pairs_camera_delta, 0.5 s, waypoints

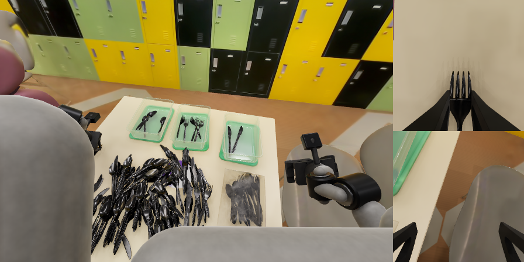R 342 108 627, 14 -7 99, 98 -16 -15, 89. L -399 66 774, 3 43 90, 99 8 -7, 22. Base. Camera 637, 1 -70 -72

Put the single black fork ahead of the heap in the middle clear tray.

R: position x=+0 y=+0 z=+0 rotation rx=+0.7 ry=+0.0 rz=-0.1 | L: position x=-3 y=-40 z=-39 rotation rx=+0.4 ry=-0.3 rz=+0.4 grip=-5 | base forward=+0 left=+0 turn_left=+0.0
